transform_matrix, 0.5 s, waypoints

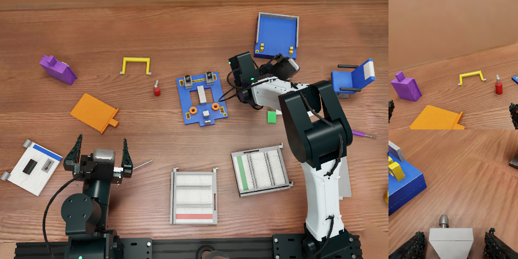R 477 -235 16, 47 -73 -50, -84 -54 1, 46. L 242 246 186, 100 -4 -8, -6 -97 -24, 90. Camera 18 46 899, 33 -1 -95, -3 -100 0
right matrix: 0.278 -0.838 0.469 0.477 -0.418 -0.545 -0.727 -0.235 0.865 0.006 -0.501 0.016; gripper: 0.046
left matrix: 0.064 -0.058 0.996 0.242 -0.248 -0.968 -0.040 0.246 0.967 -0.244 -0.076 0.186; gripper: 0.090

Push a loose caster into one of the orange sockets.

right gripper: 0.020
left matrix: 0.063 -0.058 0.996 0.242 -0.248 -0.968 -0.040 0.246 0.967 -0.245 -0.076 0.186
